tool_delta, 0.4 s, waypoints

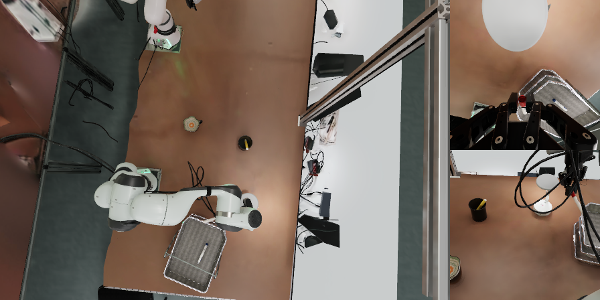R -8 1256 -227, -29 95 -13, 36 -2 -93, 15. Camera 1531, 0 100 10, 100 0 0

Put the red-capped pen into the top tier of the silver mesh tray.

R425581549500484495485
